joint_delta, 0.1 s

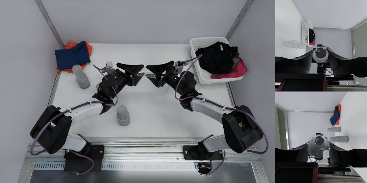R joints 29 83 40 42 -16 89, 336 -25 276, 70 71 -2, -1 -2 -100, 66. L joints -36 80 39 41 -2 -89, 339 19 277, 82 -57 -1, 1 -1 100, 54. Camera -150 36 951, 48 0 -88, 1 -100 0

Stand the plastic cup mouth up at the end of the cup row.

R500500500500500500495 L500500500500500500498
